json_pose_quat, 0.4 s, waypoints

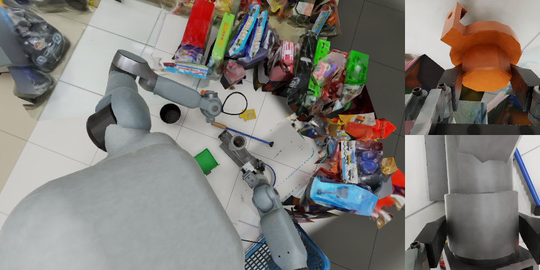R 346 -75 94, 28 38 -88, 91 19 38, 68. L 343 361 84, 24 42 -87, -88 48 -1, 46. Camera 109 29 1191, 8 14 -99, 86 -51 0
{"right": {"position": [0.346, -0.075, 0.094], "rotation": [0.001, -0.586, -0.773, -0.245], "gripper": 0.068}, "left": {"position": [0.343, 0.361, 0.084], "rotation": [0.219, -0.494, 0.832, 0.126], "gripper": 0.046}}

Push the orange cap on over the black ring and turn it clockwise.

{"right": {"rotation": [0.002, -0.585, -0.773, -0.244], "gripper": 0.026}, "left": {"position": [0.336, 0.333, 0.100], "rotation": [0.120, -0.569, 0.812, 0.050], "gripper": 0.000}}
